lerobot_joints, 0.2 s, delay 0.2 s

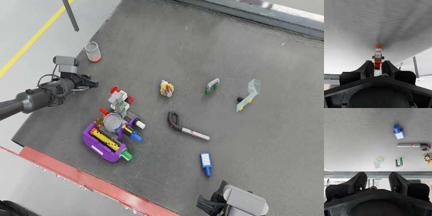R joints -19 53 -36 33 28 -41, 284 -328 179, 82 -3 -57, 4 100 0, 39. L joints -2 115 -73 73 15 -87, 529 273 48, 74 16 -65, -23 97 -2, 13. Camera 131 -195 760, 46 17 -87, 35 -94 0
{"right_j1.pos": -19.0, "right_j2.pos": 52.8, "right_j3.pos": -35.8, "right_j4.pos": 33.0, "right_j5.pos": 28.4, "right_j6.pos": -40.9, "right_grip.pos": 46, "left_j1.pos": -2.4, "left_j2.pos": 115.1, "left_j3.pos": -72.7, "left_j4.pos": 73.5, "left_j5.pos": 14.9, "left_j6.pos": -87.3, "left_grip.pos": 16}

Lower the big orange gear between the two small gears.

{"right_j1.pos": -19.0, "right_j2.pos": 52.8, "right_j3.pos": -35.8, "right_j4.pos": 33.0, "right_j5.pos": 28.4, "right_j6.pos": -40.9, "right_grip.pos": 47, "left_j1.pos": -2.7, "left_j2.pos": 111.5, "left_j3.pos": -73.1, "left_j4.pos": 59.7, "left_j5.pos": 15.9, "left_j6.pos": -73.1, "left_grip.pos": 0}
